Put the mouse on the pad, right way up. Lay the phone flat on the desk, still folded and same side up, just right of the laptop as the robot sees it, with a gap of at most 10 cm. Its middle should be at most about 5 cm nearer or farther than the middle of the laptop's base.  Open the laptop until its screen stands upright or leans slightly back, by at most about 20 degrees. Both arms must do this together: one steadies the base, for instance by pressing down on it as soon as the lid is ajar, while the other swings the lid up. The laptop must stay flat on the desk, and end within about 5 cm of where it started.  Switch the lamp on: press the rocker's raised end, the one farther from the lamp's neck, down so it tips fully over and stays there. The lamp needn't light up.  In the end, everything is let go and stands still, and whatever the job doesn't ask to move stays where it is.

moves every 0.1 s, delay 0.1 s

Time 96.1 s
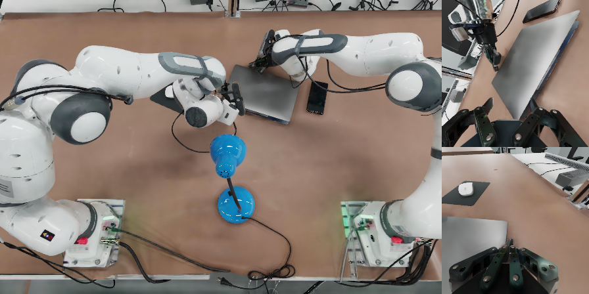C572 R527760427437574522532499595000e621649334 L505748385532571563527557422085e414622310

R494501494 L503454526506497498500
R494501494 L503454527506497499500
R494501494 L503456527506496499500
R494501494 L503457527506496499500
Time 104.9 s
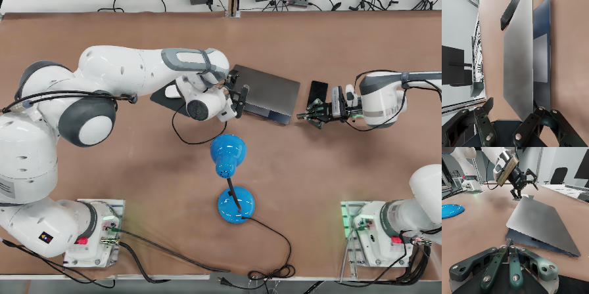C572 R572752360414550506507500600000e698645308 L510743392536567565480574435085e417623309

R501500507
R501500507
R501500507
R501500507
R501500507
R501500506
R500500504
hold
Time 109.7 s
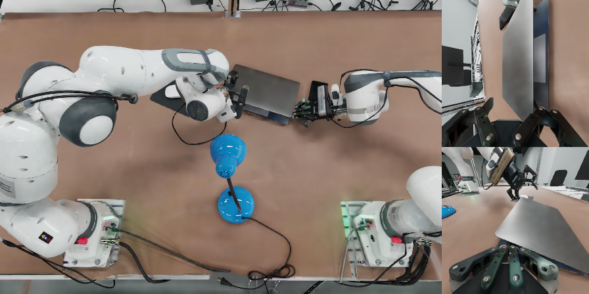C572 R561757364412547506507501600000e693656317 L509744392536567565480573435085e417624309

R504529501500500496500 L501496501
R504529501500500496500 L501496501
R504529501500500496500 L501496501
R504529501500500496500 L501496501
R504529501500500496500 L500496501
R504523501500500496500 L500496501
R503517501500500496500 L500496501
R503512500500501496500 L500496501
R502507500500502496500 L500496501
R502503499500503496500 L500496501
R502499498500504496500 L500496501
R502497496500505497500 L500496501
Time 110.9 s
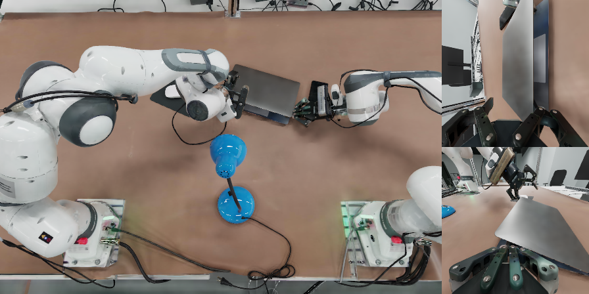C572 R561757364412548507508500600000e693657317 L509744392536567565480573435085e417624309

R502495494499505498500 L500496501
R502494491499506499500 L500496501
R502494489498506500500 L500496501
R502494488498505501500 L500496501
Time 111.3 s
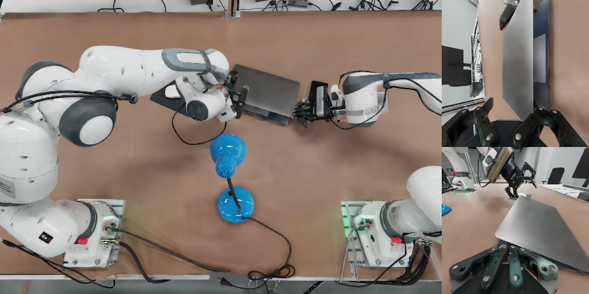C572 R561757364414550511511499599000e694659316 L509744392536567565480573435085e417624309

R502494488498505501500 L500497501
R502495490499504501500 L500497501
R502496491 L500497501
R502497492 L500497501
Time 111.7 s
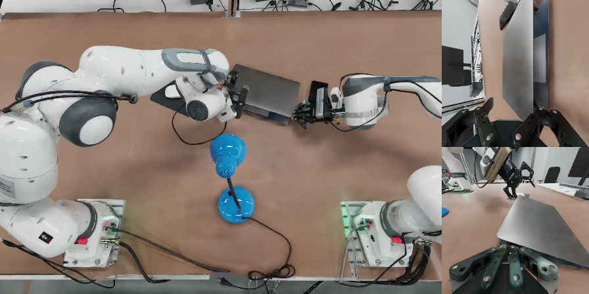C572 R561757363415550513515500599000e696663315 L509744392536567565480573435085e417624309

R502498492 L500497501
R502500492 L500497501
R502501492 L500497501
R502502492 L500497501
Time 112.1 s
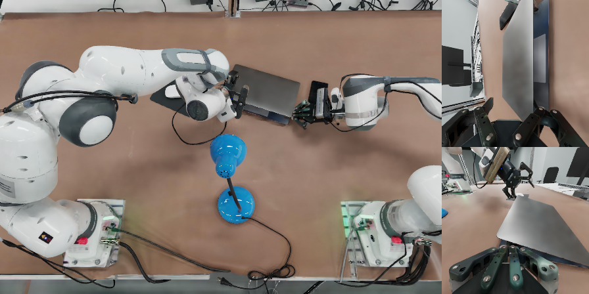C572 R561757363414550514517501599000e696664315 L509744392536567565480573435085e417624309

R503504492 L500497501
R503506492 L500497501
R503508491 L500497501
R504511491 L500497501
R504514491 L500497501
R505517491 L500497501
R505520491 L500497501
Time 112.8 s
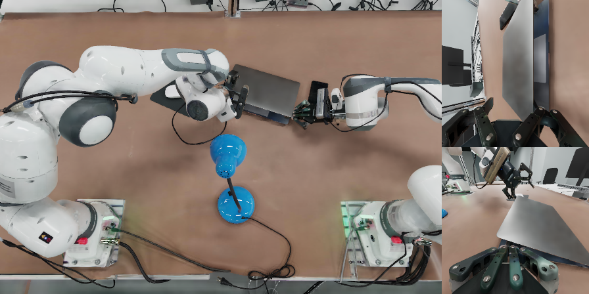C572 R561757363414549514517501599000e697665314 L509744392536567565480574435085e417623309

R505522491 L500497501
R505522491 L500497501
R505522491 L500498501
R505522491 L500498501
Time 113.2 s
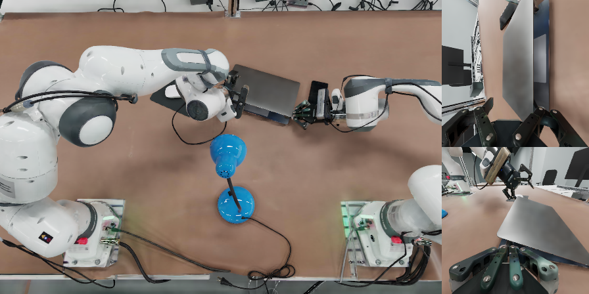C572 R561757363413548515517500599000e698667314 L509744392536567565480574435085e417623309

R505522491 L500498501
R505522491500499497500 L500498501
R505522491500499497500 L500498501
R505522491500499497500 L500498501
R505522491500499497500 L500498501
R505522491500499497500 L501491502
R505522491500499497500 L501485504
R505522491500499497500 L502476507
R505522491500499497500 L502469510
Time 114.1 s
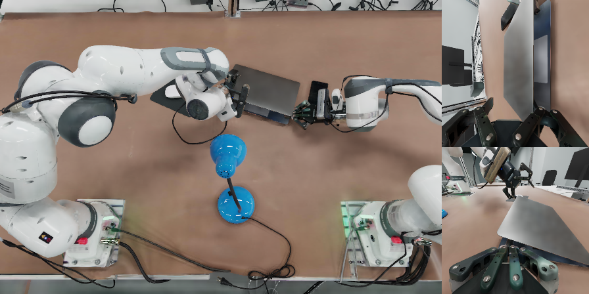C572 R561757363413547515517500599000e698667314 L510742392536567565480574435085e416623309

R505522491500499497500 L503465513501500500500
R505522491500499497500 L503465514502500500500
R505522491500499497500 L504466519503499500500
R505522491500499497500 L505469522503499501500
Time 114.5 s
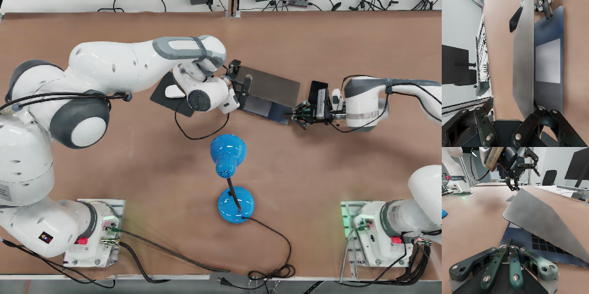C572 R561757363413547515517500599000e698667313 L512731397536565567481575437085e415620307

R505522491500499497500 L506473525503499501500
R505522491500499497500 L507476528503499501500
R505522491500499497500 L507479529504499501500
R505522491500499497500 L507480531504499501500
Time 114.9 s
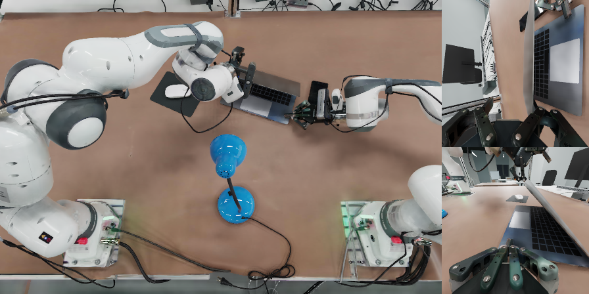C572 R561757363413547515517500599000e698667313 L514720403535563569482577439085e414618306

R505522491500499497500 L508481533504499500500
R505522491500499497500 L509483536504499499500
R505522491499499497500 L510486540505499498500
R505522491499499497500 L511489542505500498500
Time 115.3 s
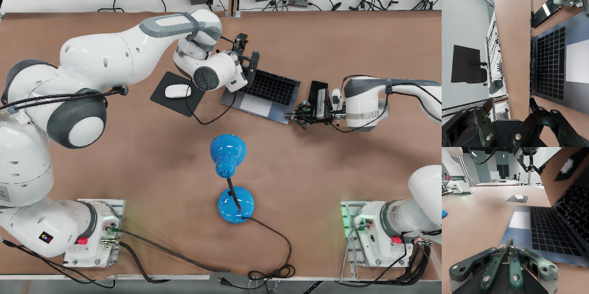C572 R561757363413547515517500599000e698667313 L517711411535559572484580442085e414619307

R505522491499499497500 L512495544505500498500
R505522491499499497500 L512499546504501498500
R505522491499499497500 L513503547504501498500
R505522491499499497500 L514506548504501498500
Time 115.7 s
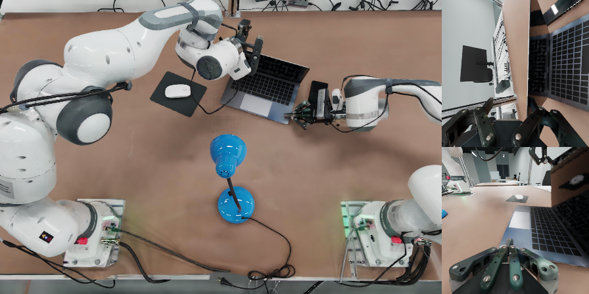C572 R561757363413547515517500599000e698667313 L520705421537554576486583447085e415624310

R505522491499499497500 L513510547504501498500
R505522491499499497500 L513512543504502498500
R505522491499499497500 L511515537503502498500
R505522491499499497500 L509516532502501498500
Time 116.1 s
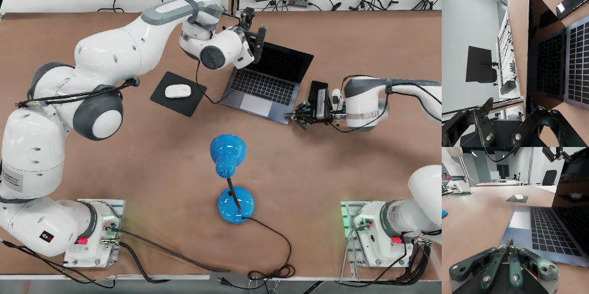C572 R561757363413547515517500599000e698667313 L523702432538550578488586451085e417632315

R505522491499499497500 L507517527
R505522491499499497500 L506518522501501499500
R505522491499499497500 L505518519
R505522491499499497500 L504518514
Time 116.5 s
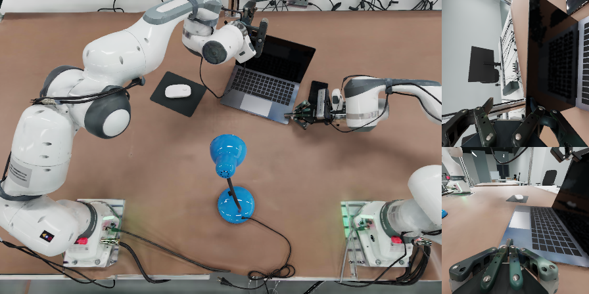C572 R561757363413547515517500599000e698667313 L526702438539547579490588453085e419638318

R505522491499499497500 L504519513
R505522491499499497500 L503519512
R505522491499499497500 L504520513
R505522491499499497500 L503520512
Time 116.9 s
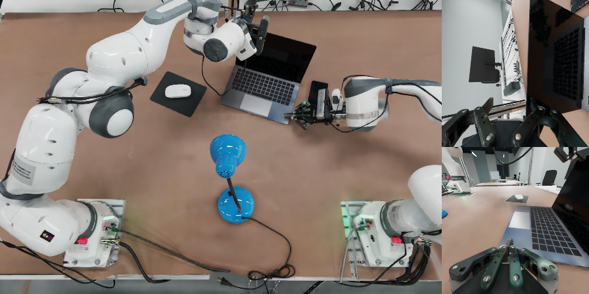C572 R561757363413547515517500599000e698667313 L527701441540546579490588454085e419642320

R505522491499499497500 L502520510
R505522491499499497500 L501521507
R505522491499499497500 L501520505
R505522491499499497500 L500520504
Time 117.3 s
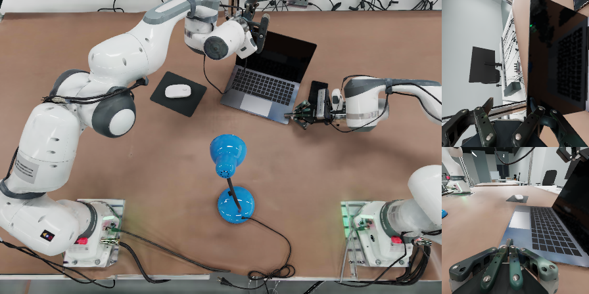C572 R561757363413547515517500599000e698667313 L527702443540546579490588454085e419644321

R505522491499499497500 L500520503
R505522491499499497500 L500521503
R505522491499499497500 L500522502
R505522491499499497500 L500523502
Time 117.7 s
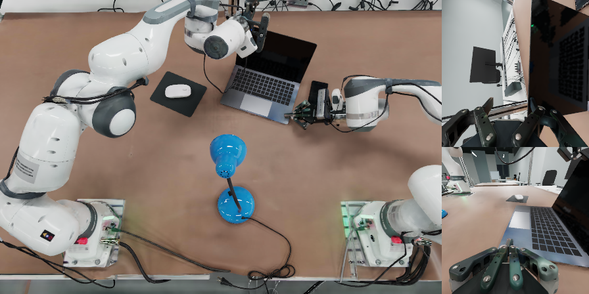C572 R561757363413547515517500599000e698667313 L527701443540546579490588454085e419645321

R505522491499499497500 L500523501
R505522491499499497500 L500523501
R505522491499499497500 L500523501
R505522491499499497500 L500523501
R505522491499499497500 L500523501
R505522491499499497500 L500522502
R505522491499499497500 L500517502
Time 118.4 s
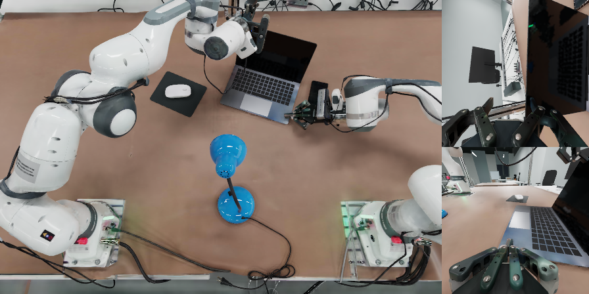C572 R561757363413547515517500599000e698667313 L527703443540546579490588454085e419646321

R505522491499499497500 L500509502
R505522491499499497500 L500503501
R505522491499499497500
R505522491499499497500
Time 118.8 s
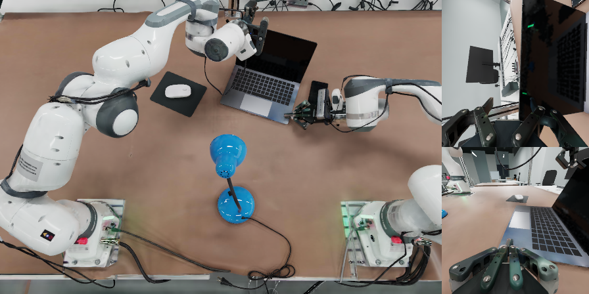C572 R561757363413547515517500599000e698667313 L527707444540547578489587453085e419648322

R505522491499499497500
R506507491499499497500 L497496494
R507492491499499497500 L494493488
R508488490499499497500 L494492487
R518475489499499497500 L487484475
R529463487499499497500 L480477464
R539463485499499497540 L476473459
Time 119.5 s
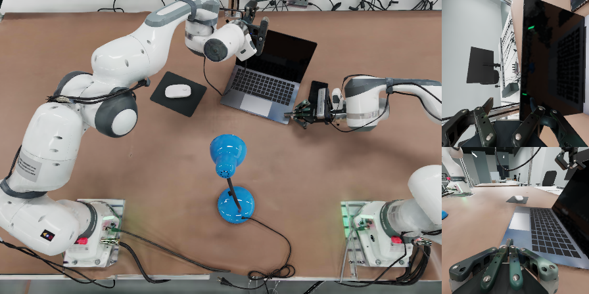C572 R561755364413547515517500598000e699665312 L528705442542547578490588453085e419646321

R543469481499498496540 L473473459
R542479478498498495540 L472476463
R535486478497498495540 L473483468
R525490479497498496540 L475490474
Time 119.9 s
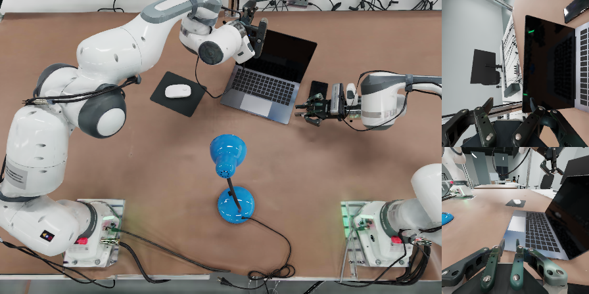C572 R570746364413546517518498598034e703655305 L525697434542546578490588453085e417634317

R519493481497498496540 L477493478
R516494483497498496530 L479495481
R515495484497498497517 L481494482
R515494485497498497500 L481492483
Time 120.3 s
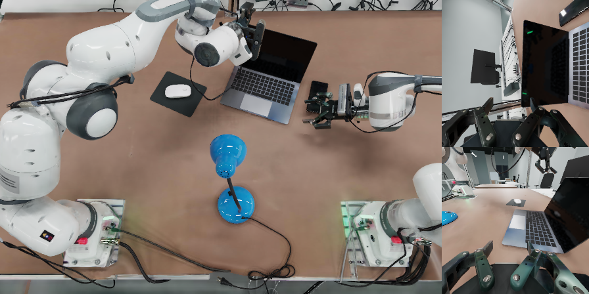C572 R575744362413547517518498598082e705649300 L523696430542547578489587452085e415628314

R516495486497498497500 L482491484
R516495486497498497500 L481490484
R514495485497498496500 L482491485
R512496485497498496500 L483493487
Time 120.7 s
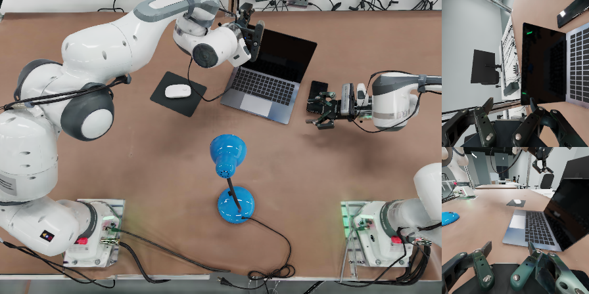C572 R577743362413546517518499598084e705647298 L522694428542548577489587452085e414625312

R509497485497498496500 L484495489
R508498485497498496500 L485496491
R507498486498498497500 L485497492
R507498487498498497500 L487497492
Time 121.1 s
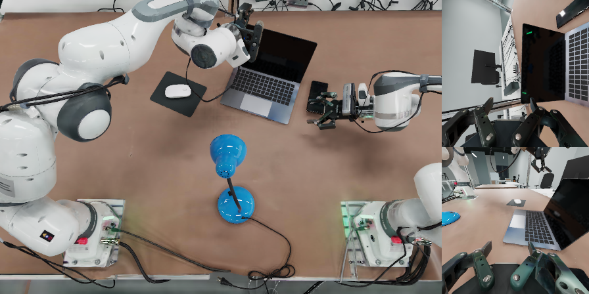C572 R578743361413547516518499598084e705646297 L521693427542547577489587453085e414623311

R507498487498498497500 L489498492
R508498487498498497500 L490499493
R508498487498498497500 L490499493
R508498487498498497500 L491499493
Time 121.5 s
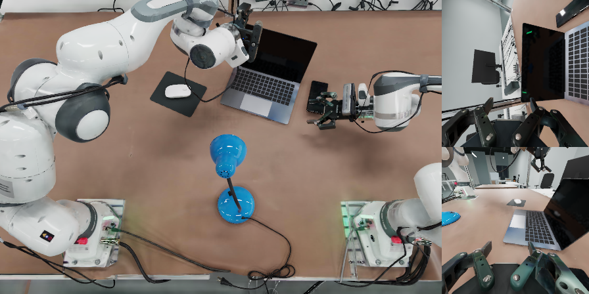C572 R578743361413547516518499598084e705645297 L520693427541547578488587453085e413623311

R508498487498498497500 L491499493
R507498487498498497500 L491499493
R508499489498498496500 L491499493
R507499492498499497500 L491499494
R505500495499499497500 L491499494
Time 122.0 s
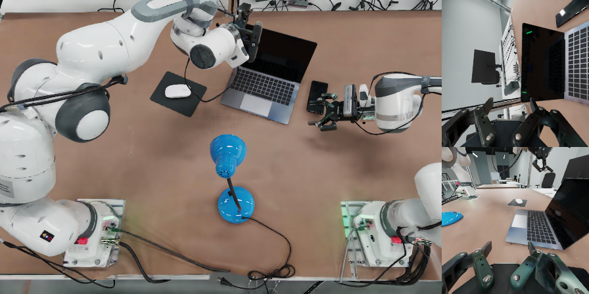C572 R578743359413547515517499599084e705644296 L520693427541547578488587453085e413623311

R504500497 L492498494
R504500498 L493498495
R504500498 L493498496
R504500498 L493499496
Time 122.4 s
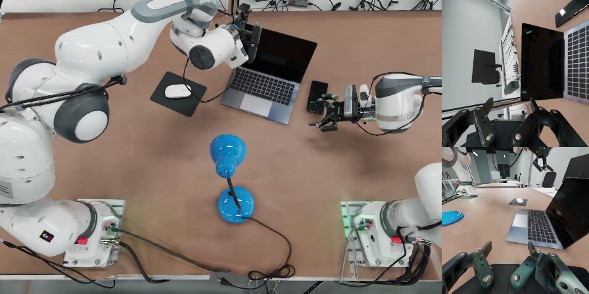C572 R579742358414548515516499599084e705643296 L519693426541547578488587453085e413622310

R504500498 L494499496
R504500498 L494499496
R504500498 L494499496
R503500498 L494499496
R502500498 L494499496
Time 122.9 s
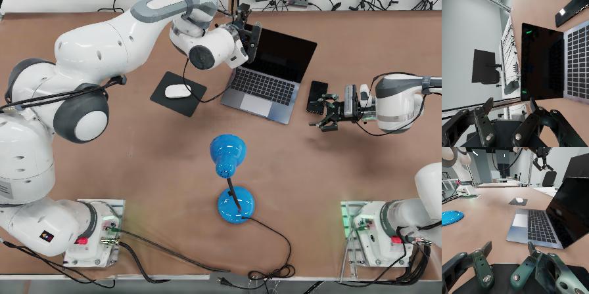C572 R579743358414549514516500599084e705642296 L519693426541547578488587453085e413622310

L494499496
L494499497
L495499497
L497499497
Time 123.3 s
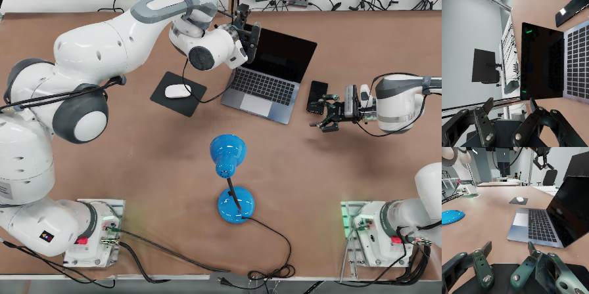C572 R579743358414550514516500599084e705641295 L518693426541547578489587453085e413621310

L498499498
L498500499
L498501499
hold
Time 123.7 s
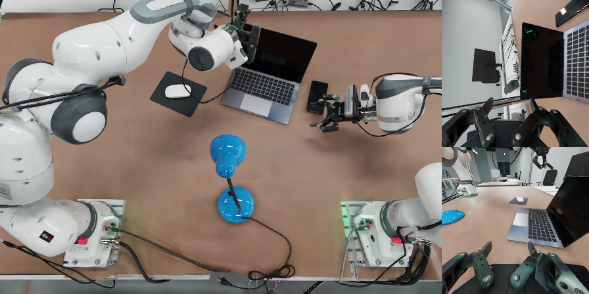C572 R579743358414550514516500599084e705641295 L518693425540547578489587453085e413620309

hold
hold
hold
hold
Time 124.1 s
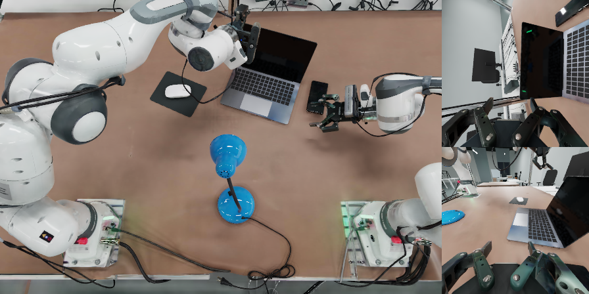C572 R579743358414550514516500599084e705641295 L518693425540547578489587453085e413620309

hold
hold
hold
hold
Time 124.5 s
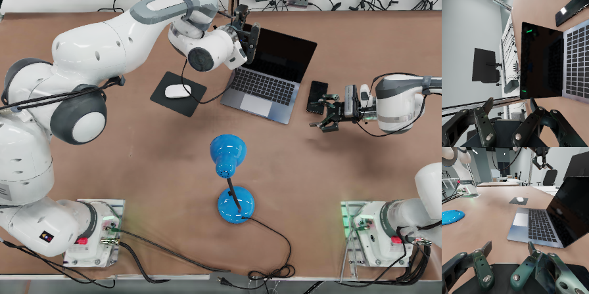C572 R579743358414550514516500599084e705641295 L518693425540547578489587453085e413620309

hold
hold
hold
hold
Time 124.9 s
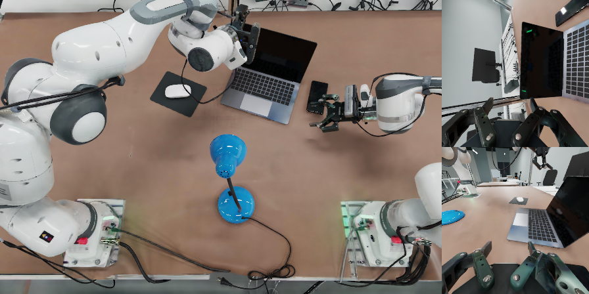C572 R579743358414550514516500599084e705641295 L518693425540547578489587453085e413620309

hold
hold
hold
hold
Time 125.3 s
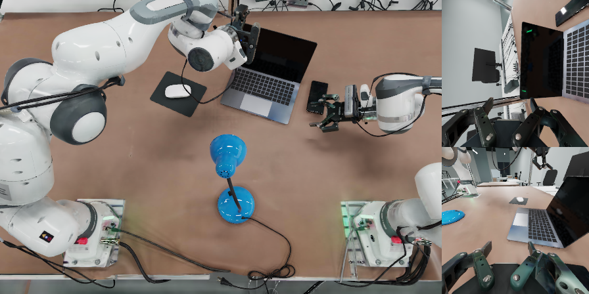C572 R579743358414550514516500599084e705641295 L518693425540547578489587453085e413620309

hold
hold
hold
hold
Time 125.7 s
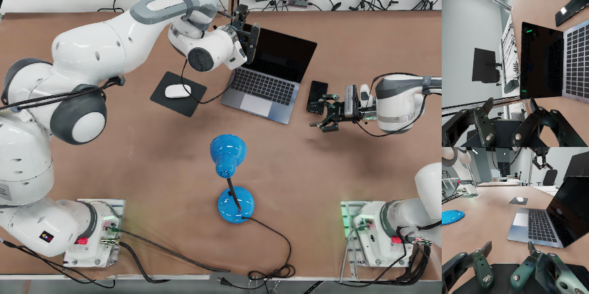C572 R579743358414550514516500599084e705641295 L518693425540547578489587453085e413620309

done
